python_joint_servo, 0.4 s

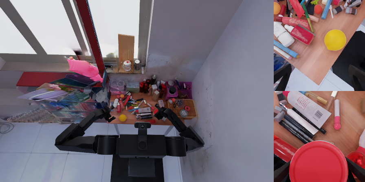R joints -15 40 33 -108 -44 9 67, 373 -173 106, 33 37 -87, 73 -68 -2, 74. L joints 14 -64 -37 108 55 -22 -44, 340 263 135, 33 -47 -82, -82 -58 0, 98. Camera -155 45 1352, 53 -1 -85, 2 -100 2
right.servo_j([-0.262, 0.706, 0.578, -1.890, -0.770, 0.162, 1.175])
right.gripper.move(0.074)
left.servo_j([0.247, -1.114, -0.643, 1.886, 0.958, -0.391, -0.765])
left.gripper.move(0.098)

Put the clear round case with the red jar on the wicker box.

right.servo_j([-0.160, 0.720, 0.463, -1.975, -0.712, -0.094, 1.201])
right.gripper.move(0.052)
left.gripper.move(0.099)
